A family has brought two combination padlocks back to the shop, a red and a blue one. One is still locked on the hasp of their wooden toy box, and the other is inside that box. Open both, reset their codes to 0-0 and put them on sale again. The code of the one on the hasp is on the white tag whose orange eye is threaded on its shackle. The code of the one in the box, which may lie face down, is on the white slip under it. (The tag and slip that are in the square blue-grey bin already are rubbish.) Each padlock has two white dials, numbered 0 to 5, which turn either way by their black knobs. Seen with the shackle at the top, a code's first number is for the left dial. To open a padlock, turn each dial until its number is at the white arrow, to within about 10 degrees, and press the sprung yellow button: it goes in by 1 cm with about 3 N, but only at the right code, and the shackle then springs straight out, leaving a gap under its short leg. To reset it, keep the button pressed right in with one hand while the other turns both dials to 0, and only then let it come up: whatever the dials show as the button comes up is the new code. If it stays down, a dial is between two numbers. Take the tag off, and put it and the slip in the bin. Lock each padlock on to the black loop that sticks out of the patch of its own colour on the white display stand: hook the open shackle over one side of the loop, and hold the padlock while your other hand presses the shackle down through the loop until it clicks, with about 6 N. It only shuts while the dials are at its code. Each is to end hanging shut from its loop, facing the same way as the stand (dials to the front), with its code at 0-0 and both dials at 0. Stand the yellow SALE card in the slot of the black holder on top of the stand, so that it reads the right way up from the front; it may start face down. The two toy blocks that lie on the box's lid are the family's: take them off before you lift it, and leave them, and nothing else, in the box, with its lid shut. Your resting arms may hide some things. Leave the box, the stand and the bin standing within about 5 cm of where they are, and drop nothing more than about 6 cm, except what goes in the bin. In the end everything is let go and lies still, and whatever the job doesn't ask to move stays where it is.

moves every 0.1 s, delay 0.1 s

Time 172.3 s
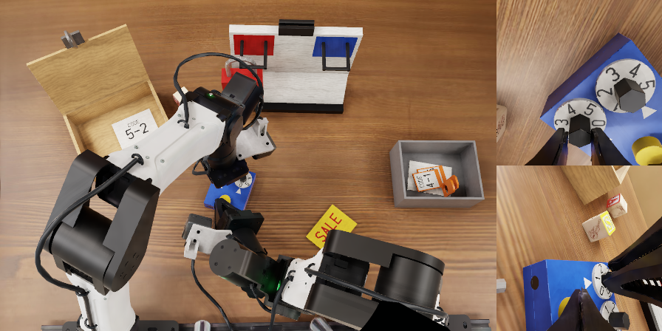C571 R484717309461541582535424555000 L487718322501600501532501405013

R505508498 L503500498501575502500
R505508498 L502500498501555501500
R505508498 L501500498500535501500
R505508498 L501500497499519501500
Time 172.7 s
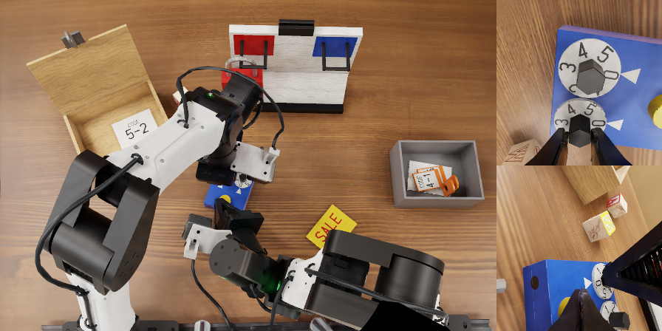C571 R484717309461541582535424555000 L487718322502600501477502403013

R505508498 L502500497499510501500
R505508498 L502500497500506500500
R505508498 L502500498500505500500
R505508498 L501500497499503501500
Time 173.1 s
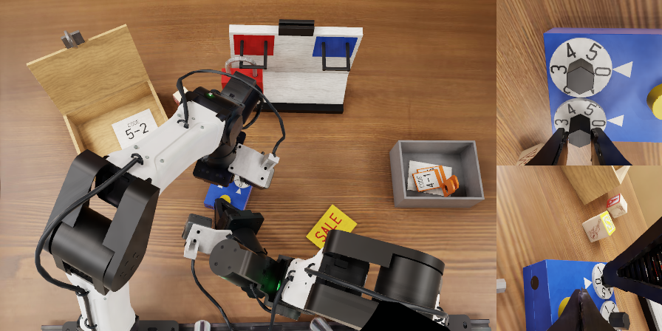C571 R484717309461541582535424555000 L487718322502600501469502405013

R505508498 L501500497
R505508498 L502499499
R505508498 L502500499
R505508498 L502500499
R505508498 L502499499
R505508498
R505508498
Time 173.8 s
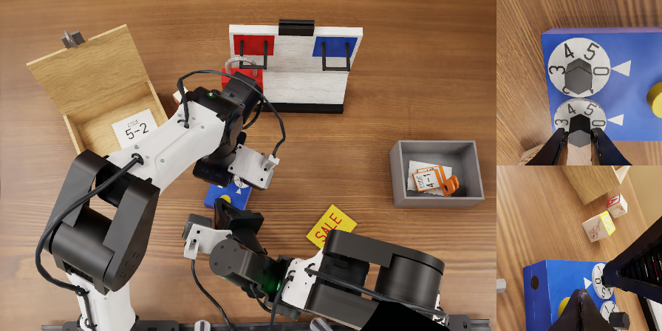C571 R484717309461541582535424555000 L487718322501600501468502405013

R505508498
R505508498
R505508498
R505508498
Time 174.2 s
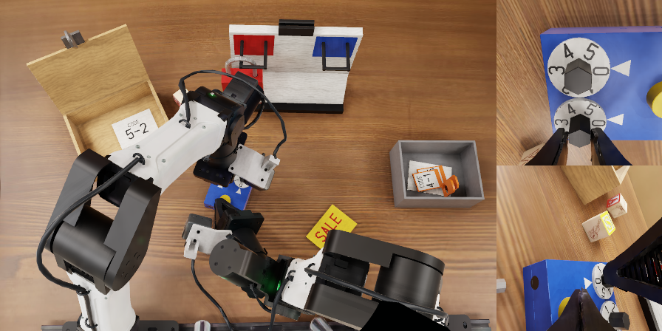C571 R484717309461541582535424555000 L487718322500600501468501405013

R503499498499499499500
R501490499500499501500
R500486500
R499483500
R498479502501500503500
R496476503502501504500
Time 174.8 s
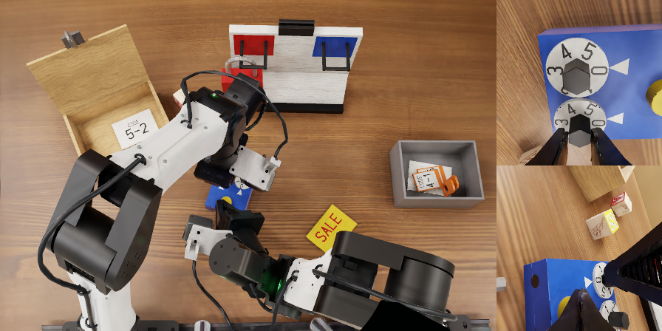C571 R485717308461545581531424557000 L487718321500600500467500406013

R495472503503501505500 L500500502501499498519
R493468503503501507500 L499500502501499499519
R498466496503501507500 L501487506503499498511
R503466489503501506500 L501475509505499498500
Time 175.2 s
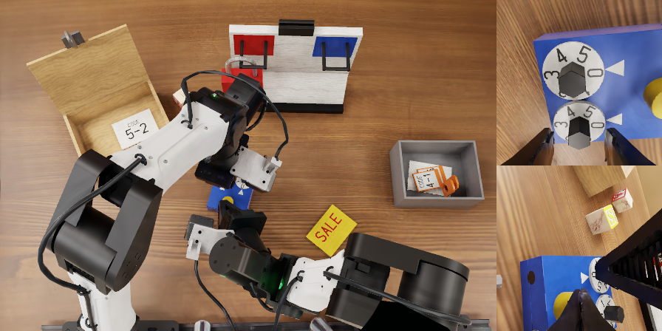C571 R487715307463547580528424558000 L488718321501600499467500405031

R507462483503500504540 L502466511506500497500
R507458479503499503540 L503460513507500496500
R501454486504497502540 L504455516509498495469
R497456494505495499540 L505453518511495494469
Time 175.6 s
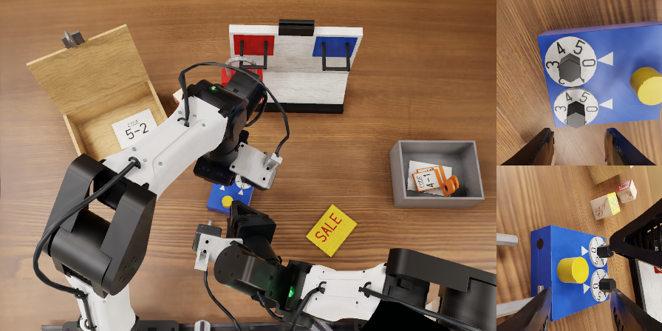C571 R492711301465553577520423561048 L488710321501600499467499405010

R497465499504493494540 L508452525514491492491
R494467500504490492523 L510450529516488490500
R486465502505491498508 L507460524513489492500
R486464504504491498500 L507459524513488491500
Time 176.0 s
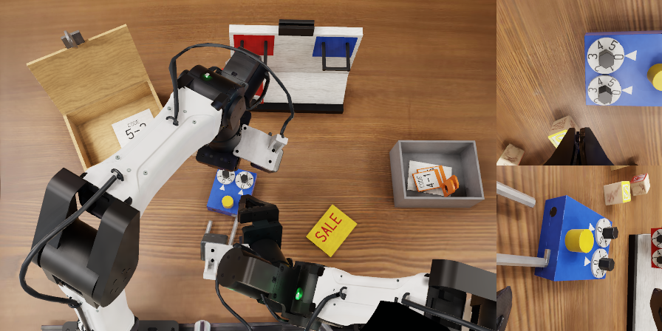C571 R496711299470561573500423564090 L491700327508599510475511404000

R488467505503490495500 L507457527514486490500
R487466505504491499500 L505461524513488491500
R484465506504490499500 L506456527514487490500
R486467506502489495500 L506452529515486488500
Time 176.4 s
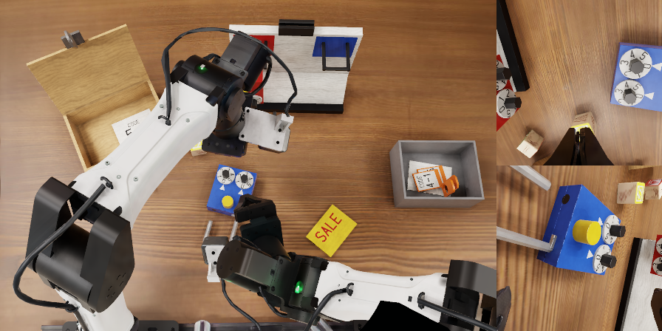C571 R498711298474568569483427566090 L494693331513597518486520403000

R485467507503491498500 L504458526513488490500
R483469508503489498500 L503455526514487489500
R485475508501488495500 L504452529515486488500
R484475508502490498500 L502456526513487489500
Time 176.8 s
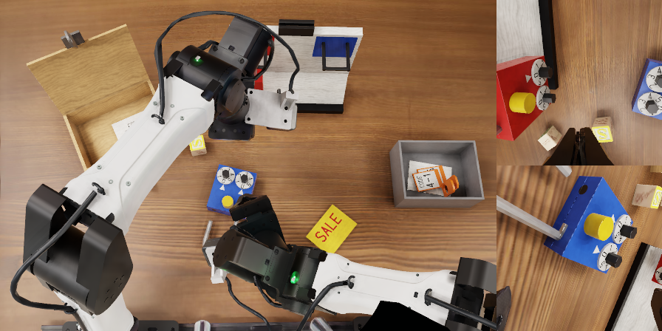C571 R500712299479575563466434567090 L498685338519594529498530405000

R481475509501488496500 L502455528513486488500
R483478509499486492500 L503454531513485487500
R483478512498484490500 L504453533514484486500
R481477512497482490500 L504456532513485486500
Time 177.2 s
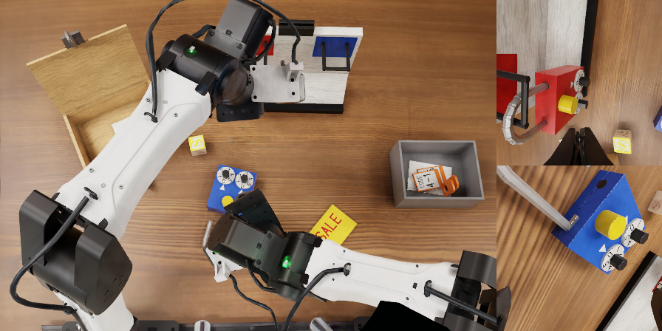C571 R500712300485582555449446567090 L501674345526587542514539409000

R479478513497481490500 L500467525509487489500
R478478513497480491500 L497473521507489492500
R477479515496480492500 L494486514504492496500
R477480517495480492500 L493495511503494498500
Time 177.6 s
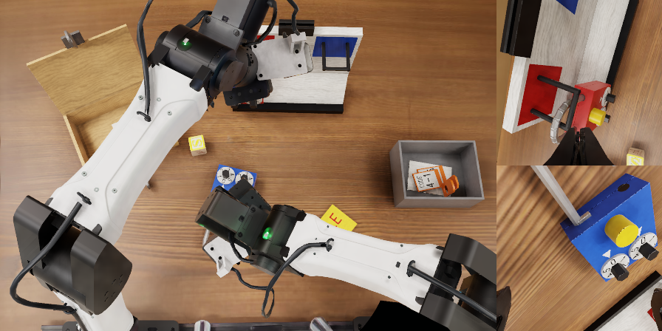C571 R500711302493590543430465562090 L503667349529582548525542413000

R474480519494480493500 L492498510502496499500
R472481520494479494500 L492499509502496500500
R470481522493479495500 L492499508502497500500
R470482522492478496500 L492499508502497500500
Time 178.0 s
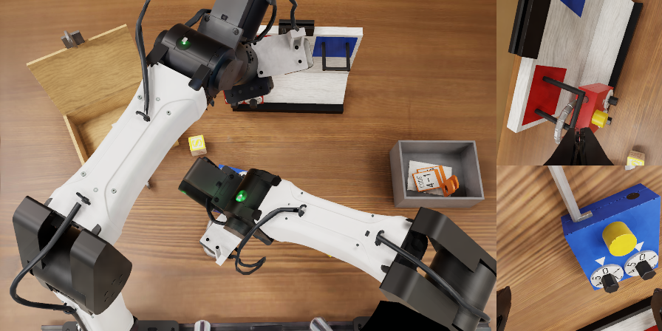C571 R497711306503596529416486553090 L503667350529582549526543413000

R470484523492479497500 L492499508502497500500
R470486522492479497500 L492499507502497501500
R475494517496484500500 L493500505
R480499512499488503500 L496501503
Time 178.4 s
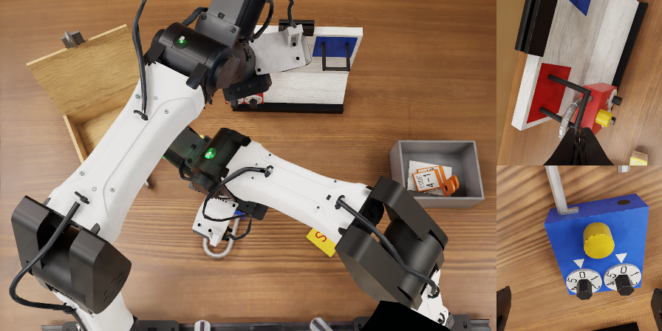C571 R492713311509598516408502539090 L502667351529581550527543414000

R487500507501492504500 L496501503
R487497507502494504500 L497501502
R488495507503495504500 L497501501
R487494507504496504500
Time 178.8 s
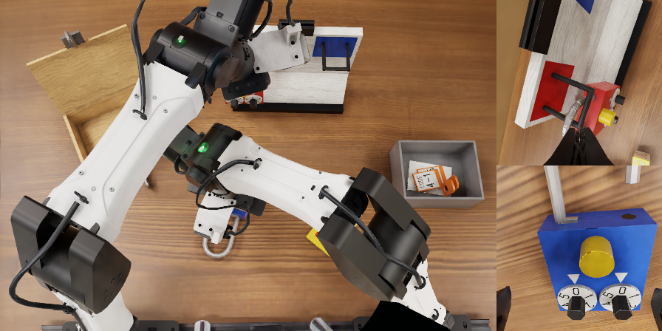C571 R493717310511599512406506535090 L502667352528581551528544415000

R487494508505497505500
R487495508505498506500
R489497507505498505500
R492499505504498504500
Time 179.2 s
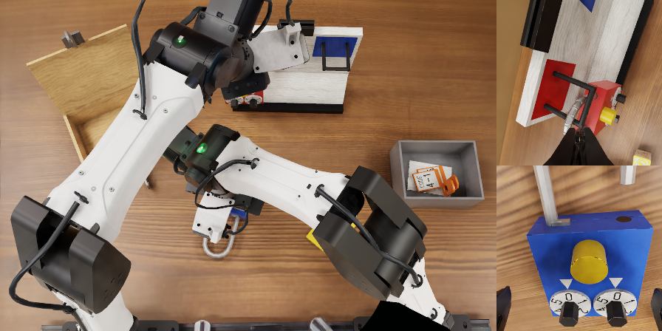C571 R491718311508599513406503534090 L501667352528581551528544415000

R493498504503498503500
R493495504503498503500
R492493505503498503500
R492492505504498503500
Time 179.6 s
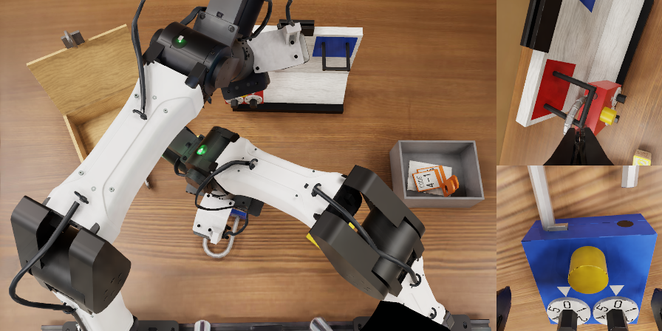C571 R491720311509599513406504534090 L501667352528581551528544415000

R492491505504498504500
R492491505504498504500
R495491503503498502500
R497491501502499502500
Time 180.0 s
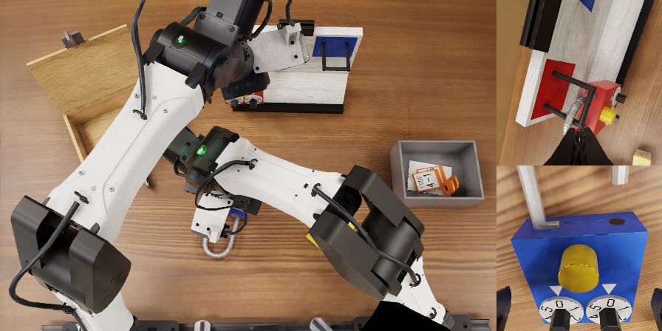C571 R490720312507599514406502533090 L501667352528581551528544415000

R497492502
R497492502
R498492502
R498493502
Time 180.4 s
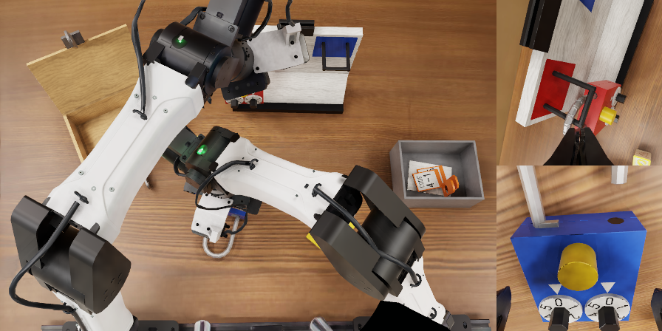C571 R490719312506599515406501533090 L501667352528581551528544415000

R499496501
hold
hold
hold
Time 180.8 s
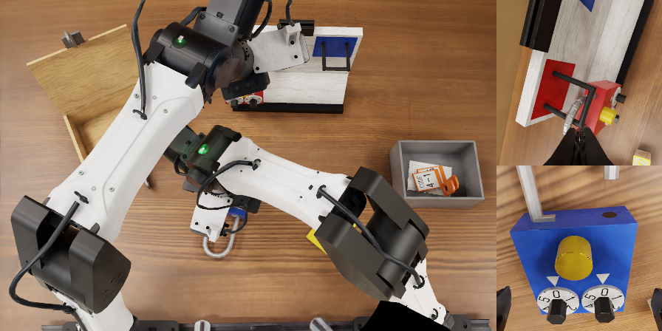C571 R490718312505599516406500533090 L501667352528581551528544415000

R502496504501497500500
R504492508502494501500
R504496506501494501500
R506502504500496500500
R507511500498497498500
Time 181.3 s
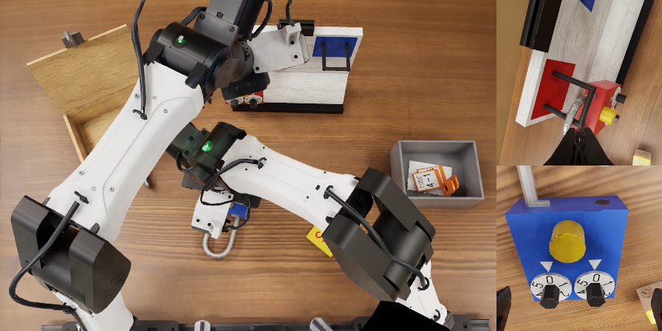C571 R489715314502598518404496528090 L501667352528581551528544415000

R507514498498498497500
R507515498498499496500
R507515498497500496500
R506514498497500497500
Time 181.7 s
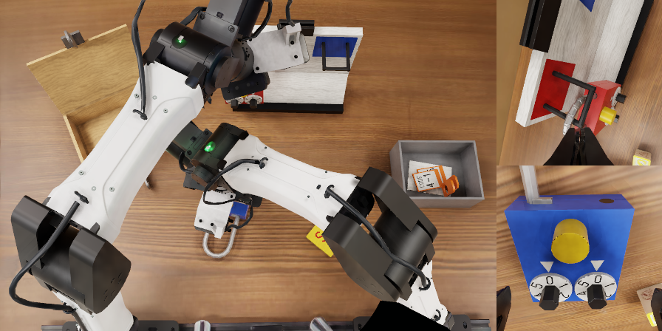C571 R489716314502598518404497526090 L501667352528581551528544415000

R506513498497500497500
R507513498497500496500
R507513498497501496500
R507513498498501497500
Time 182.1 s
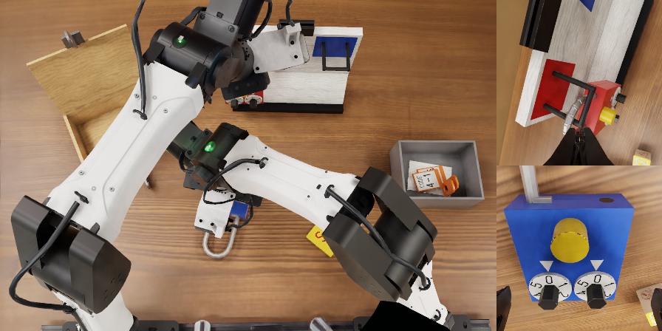C571 R489716315502598519404497526090 L501667352528581551528544415000

R506513498498501497500
R505512498498500497500
R502508499
R501503499
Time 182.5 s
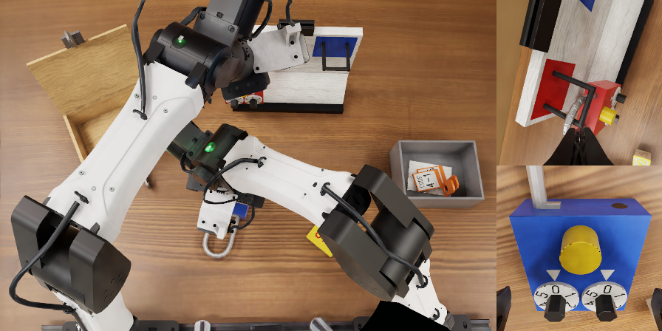C571 R491719314504599517404500526090 L501667352528581551528544415000

hold
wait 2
R501509500499500499500
R501516499
R502521498
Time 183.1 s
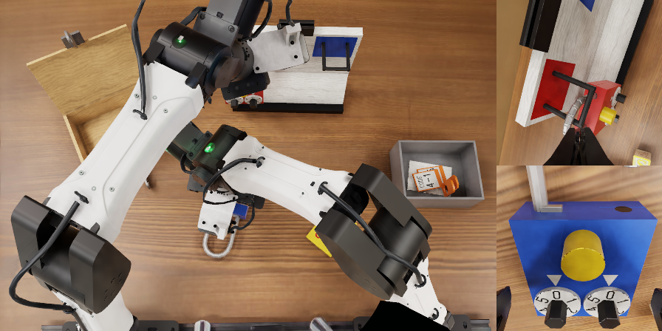C571 R491721314504599516404500527090 L501667352528581551528544415000

R503519498498500498500
R502515499
R500511500
R500510500
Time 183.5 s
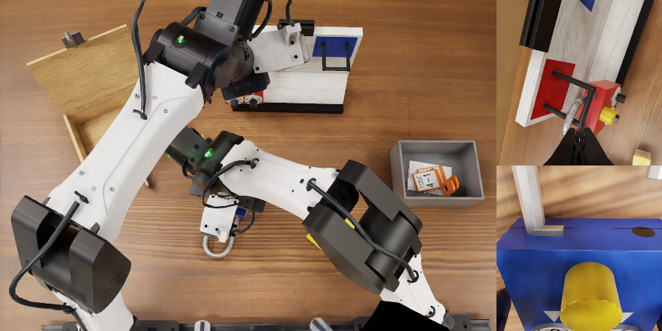C571 R492727314506599515404502527090 L501667352528581551528544415000

R500507500
R499500501501500500500
R498493502501500502500
R497493502
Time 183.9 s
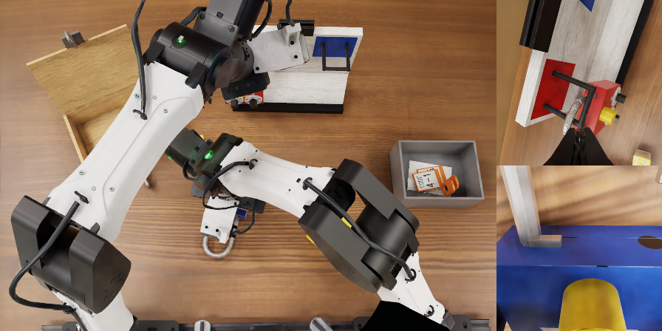C571 R492728314506599515404502527090 L501667352528581551528544415000

R497493501
R497493502
R497493502
R497493502
R497493502
R497493502
R497493502
R497493501
R497493501
R498494501
R498497501
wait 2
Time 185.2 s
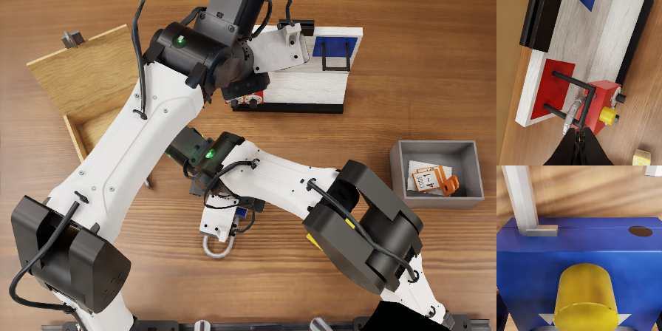C571 R491726314505599516404500527090 L501667352528581551528544415000

hold
R500500500500500500469 L506497501499500495500
R500500500500500500470 L511493503499500490500
R497486502502500501485 L518488504498499484500
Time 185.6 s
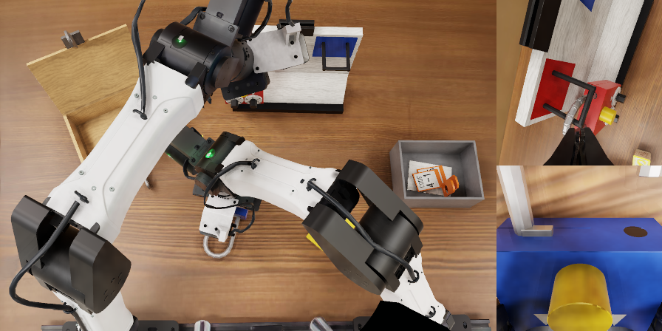C571 R491726314504599516404500526076 L502667352529581551529543415000

R494471505503500503484 L524482505498500479500
R493468506504500504484 L522482503498500481500
R490456510506501506490 L525478504498501479500
R491449511507502507490 L529473505498501477500
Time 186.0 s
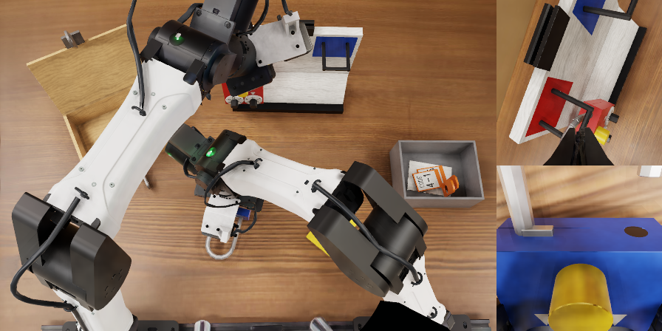C571 R491722314504599516404500526076 L506665353540577549537536414000

R500457512510506508490 L533470506497502474500
R506468513513509511490 L535466506496503472500
R513479514515513512490 L535465505495504471500
R520488513515515510490 L535464504495505471500
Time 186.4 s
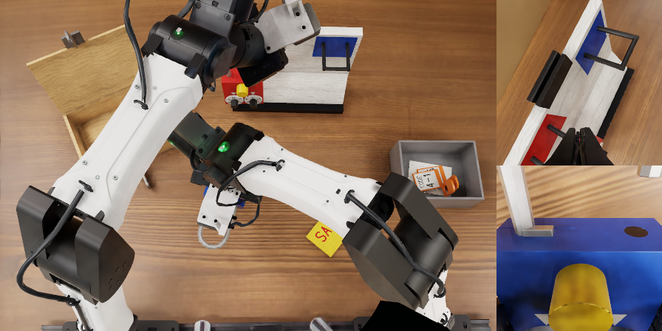C571 R492711317492596528407482532076 L515660357559566546544522413000

R520490514516517510490 L535464503494506472500
R520489515517518511490 L535465502493507473500
R520487516517518512490 L535471502494507477500
R520486516517518512490 L535477503495507480500
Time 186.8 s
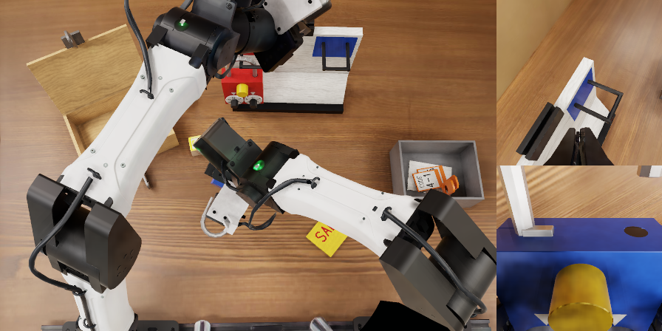C571 R496709321484589544415465539076 L523655359573555541545508411000

R521486516516518513490 L535487504496506486500
R520487516516519514490 L535494504498505490500
R520487516515519514490 L529494502500504493500
R520487516515519514490 L527491498501504495500
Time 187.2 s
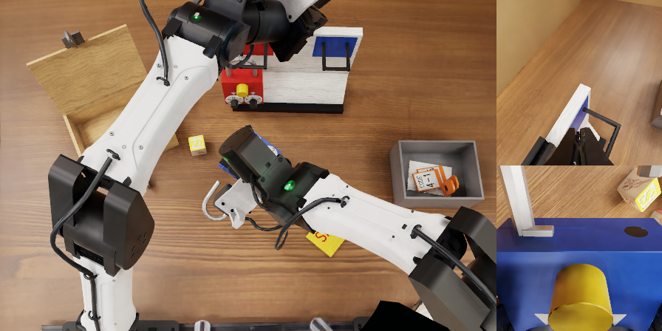C571 R500706326478577560429445544076 L530658364577550538545499411000

R521487516515519515490 L521485495502504495500
R521486516515519516490 L516481496503503495500
R521487516514519516490 L513481495503503496500
R521487516514518516490 L512481495503503496500
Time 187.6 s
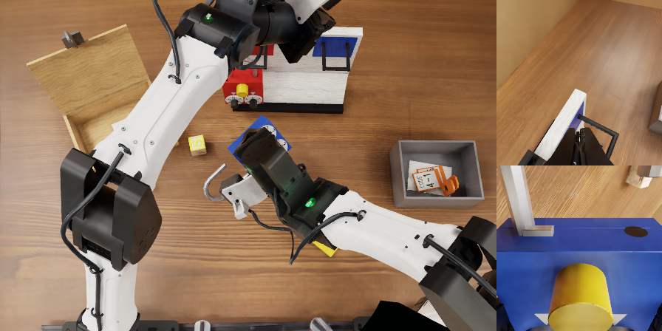C571 R505703331476562575446427543076 L532659364578550538545498411000

R521491515513518516490 L512481495504503496500
R522496514512518515490 L512482495504503496500
R522496514512518516490 L510485495503503497500
R522498514511518516490 L507489496502503498500
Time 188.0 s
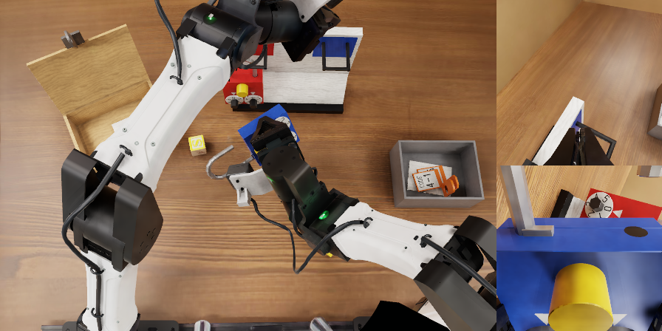C571 R509699336477543587468412535076 L534656363580547538543499410000

R523502513509518516490 L503493498
R522502512509517517490 L501499498
R522501512510517518490 L500502499
R521502512510517518490 L500502499
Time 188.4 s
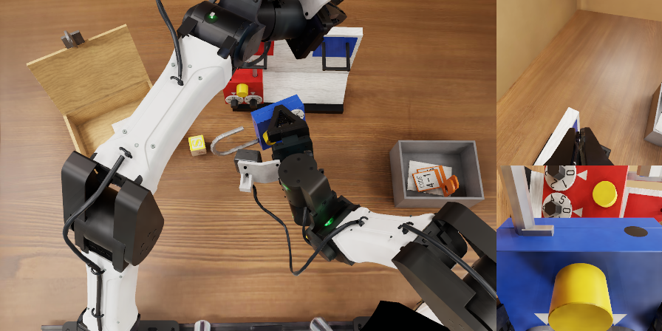C571 R514696340482526595491404525076 L535654363581546537542499409000

R519504510507514514490 L500502500
R517506507504512510490 L500502500
R512505504499512527490
R508505502497513546490
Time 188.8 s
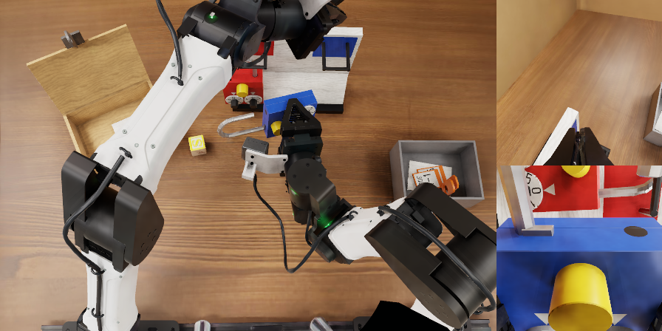C571 R518695343489518598507402519076 L535654363581546537542499409000

R506504501495515562490
R506505501494515570490
R505505501494516574490
R505505501494516575490
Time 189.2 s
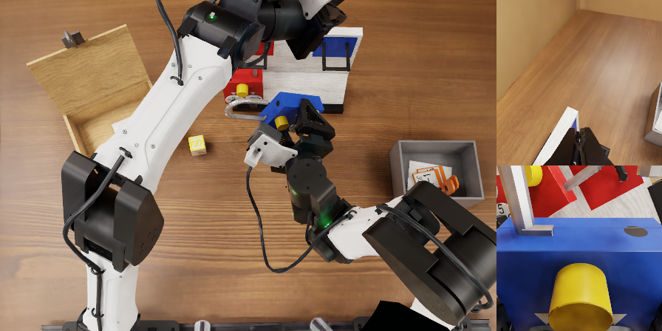C571 R519695343490517598563425520076 L535654363581546537542499409000

R504505501494516576490
R504504501494516576490
R502500509497512557490
R500497517499508537490
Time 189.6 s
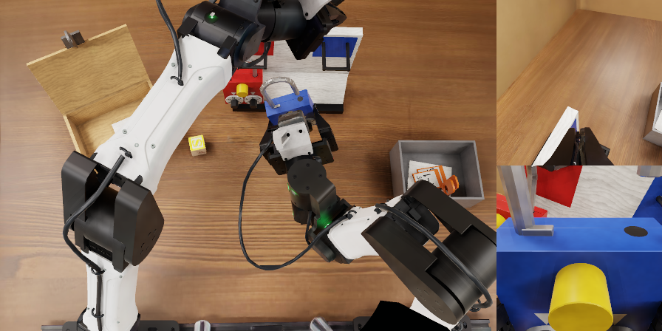C571 R520695344491518598598484512076 L535654363581546537542499409000

R500496527501505520490
R497493533502503512490
R495494527502501507490
R494497523501500505490
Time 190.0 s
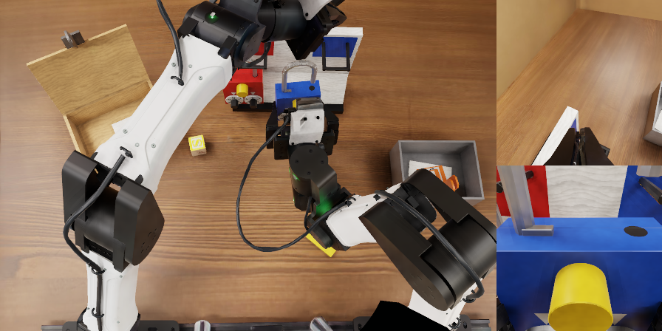C571 R522695351493517598600497507076 L535654363581546537542499409000

R494498521501500504490
R495497521501500504490
R495496518502501504490
R495496517502501503490
